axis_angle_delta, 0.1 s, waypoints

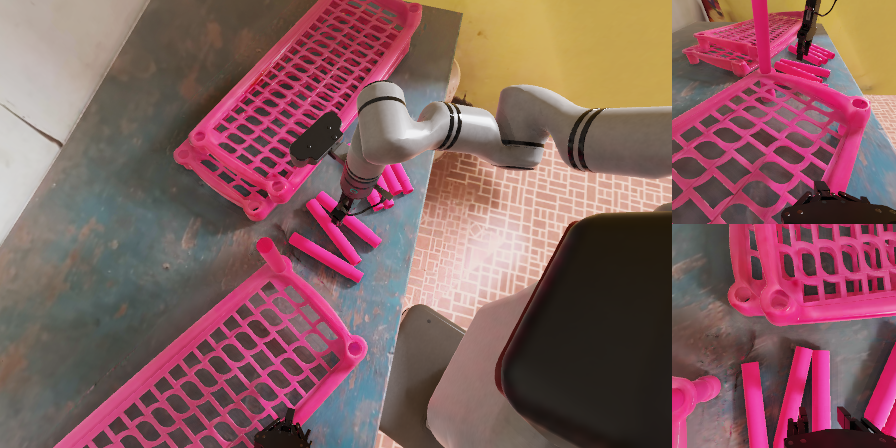R 345 -136 64, 11 4 -99, -7 -100 -5, 41. L 214 221 54, 29 -66 -70, -92 -40 0, 0. Camera 207 91 743, 19 -27 -94, -82 -57 0

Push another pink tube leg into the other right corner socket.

right position: 0.0 -0.3 -0.2; rotation: -0.24 0.87 -0.44 3.4; gripper: 4.2
left position: -0.1 0.2 -0.4; rotation: 0.47 0.16 0.87 1.0
